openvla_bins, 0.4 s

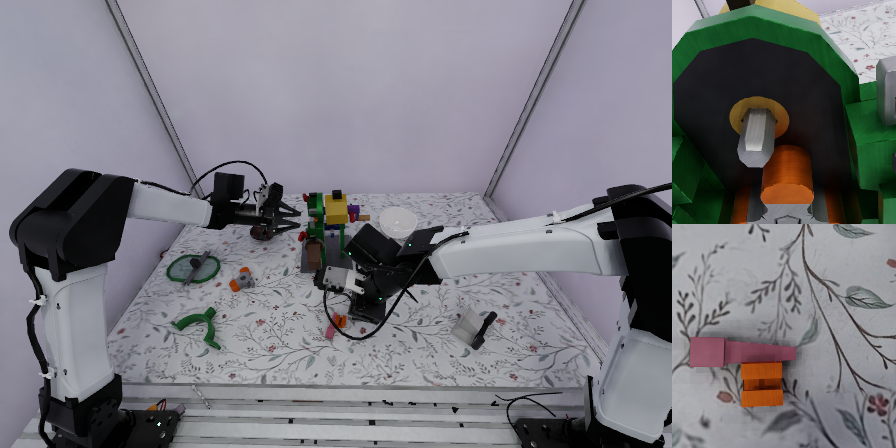R 42 189 575, -37 58 73, 20 -71 67, 53. L -107 -12 680, 97 10 23, 5 82 -57, 36. Camera 598, -2 -74 -67

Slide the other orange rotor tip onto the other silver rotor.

128 128 128 127 128 128 145 128 129 129 126 128 129 95
